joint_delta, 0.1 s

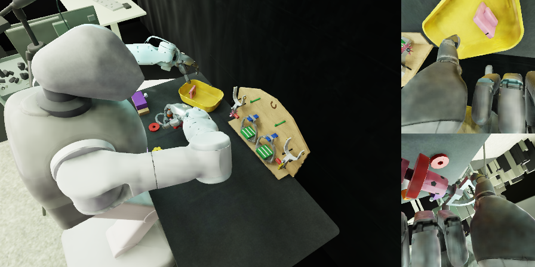R joints 97 -14 -33 85 -76 -14 22, 319 150 135, -42 43 -80, -54 -82 -16, 65, tips -58 -59 202, -56 -138 201, -27 -79 96, -7 -82 91, 12 -87 82. L joints 67 -59 23 76 -87 17 -27, 574 371 134, 10 -17 -98, 82 57 -1, 73, tips -60 54 197, -61 141 197, -26 79 97, -7 82 92, 11 86 82. Camera 86 -554 926, 32 54 -78, 86 -51 0

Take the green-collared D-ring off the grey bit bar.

R459468541514614506454456i500500500 L500500500500500500500502t500501500i500500500m500500500l500500500
